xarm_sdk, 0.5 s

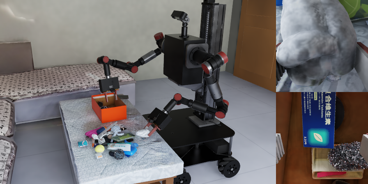R 485 -157 124, -6 25 -97, 97 22 0, 70. L 374 273 52, 76 12 -64, 16 -99 1, 57. Camera 943 1677 869, -32 -88 -34, -94 34 0
right.set_servo_cartesian([484.9, -157.0, 124.5, -179.9, -14.8, 103.0])
right.set_gripper_position(850)
left.set_servo_cartesian([373.9, 272.7, 51.7, 179.6, -50.0, 9.8])
left.set_gripper_position(689)

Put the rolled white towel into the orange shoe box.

right.set_servo_cartesian([483.0, -157.6, 121.6, -179.8, -14.7, 103.2])
right.set_gripper_position(849)
left.set_servo_cartesian([367.1, 272.0, 79.3, 179.8, -49.8, 9.7])
left.set_gripper_position(593)
